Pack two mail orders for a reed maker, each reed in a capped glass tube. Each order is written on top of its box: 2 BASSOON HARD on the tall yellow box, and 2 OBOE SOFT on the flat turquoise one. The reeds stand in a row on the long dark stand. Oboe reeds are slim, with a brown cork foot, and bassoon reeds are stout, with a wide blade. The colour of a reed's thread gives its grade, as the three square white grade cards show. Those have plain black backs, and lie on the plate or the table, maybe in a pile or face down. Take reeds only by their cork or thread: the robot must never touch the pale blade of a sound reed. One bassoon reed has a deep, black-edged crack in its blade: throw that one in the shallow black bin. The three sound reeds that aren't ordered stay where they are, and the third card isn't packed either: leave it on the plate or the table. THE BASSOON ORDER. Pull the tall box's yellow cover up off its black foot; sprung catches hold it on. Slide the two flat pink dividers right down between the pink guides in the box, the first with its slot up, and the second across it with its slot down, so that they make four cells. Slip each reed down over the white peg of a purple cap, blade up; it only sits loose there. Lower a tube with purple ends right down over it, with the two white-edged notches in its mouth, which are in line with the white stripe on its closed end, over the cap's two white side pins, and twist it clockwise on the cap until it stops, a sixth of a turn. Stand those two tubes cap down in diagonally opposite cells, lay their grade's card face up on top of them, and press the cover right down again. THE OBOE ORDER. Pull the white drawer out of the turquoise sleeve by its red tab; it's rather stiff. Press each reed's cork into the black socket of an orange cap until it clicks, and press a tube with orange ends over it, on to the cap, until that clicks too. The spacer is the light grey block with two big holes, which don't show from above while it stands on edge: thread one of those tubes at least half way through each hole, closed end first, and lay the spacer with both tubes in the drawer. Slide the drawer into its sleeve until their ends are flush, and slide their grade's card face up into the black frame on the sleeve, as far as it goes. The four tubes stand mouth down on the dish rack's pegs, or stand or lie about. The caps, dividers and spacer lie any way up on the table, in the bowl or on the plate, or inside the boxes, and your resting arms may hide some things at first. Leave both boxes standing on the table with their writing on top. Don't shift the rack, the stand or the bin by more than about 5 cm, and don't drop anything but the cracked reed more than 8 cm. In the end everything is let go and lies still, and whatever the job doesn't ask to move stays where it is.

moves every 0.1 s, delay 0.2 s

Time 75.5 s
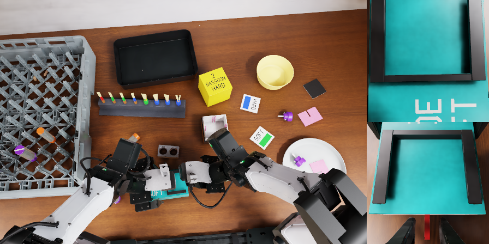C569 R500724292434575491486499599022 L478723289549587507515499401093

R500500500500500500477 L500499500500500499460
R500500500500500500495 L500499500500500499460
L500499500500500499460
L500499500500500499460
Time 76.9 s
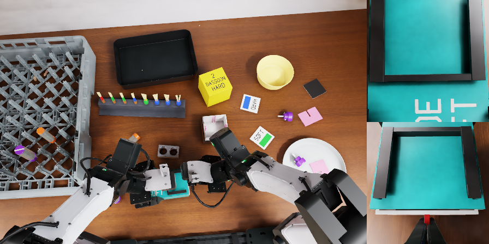C569 R503724292434574490486502599003 L478723289550586506515499401075

R538497507504499501497
R536497511505499501497
R531496514506498501497
R526496516507498500497
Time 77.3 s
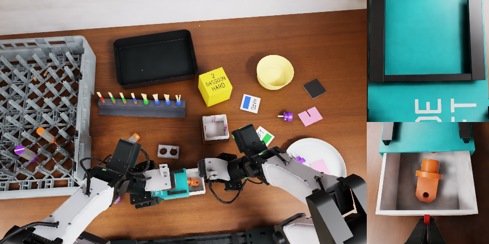C569 R515723293433573490487502599003 L478723289551586506514499401075

R520497514506498500497
R516497512505498500497
R513498509504498500497
R511498508504498500497
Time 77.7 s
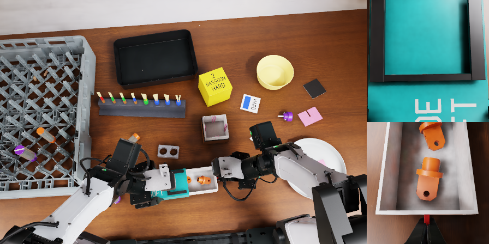C569 R522724294433574490487502599004 L478723289550586506515499401075

R511498507504499500497
R511498507503499499497
R511499506503499499497
R510499506503498499497
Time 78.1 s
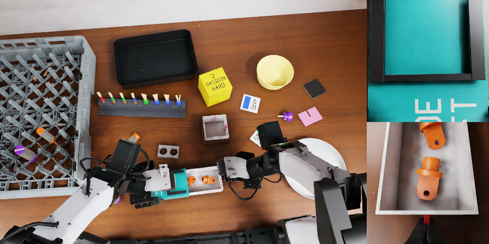C569 R525724294433573490487501599003 L478723289550586506514499401075

R507499505503498499497
R505498506503498499497
R504498505503498499497
R504498505502499499497
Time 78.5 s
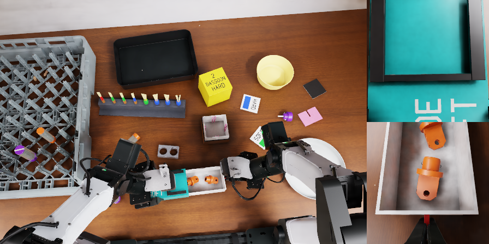C569 R527725294433573490487501599004 L478723288550586506514499401075

R504498505
R504498505
R502498505503499499497
R501499504
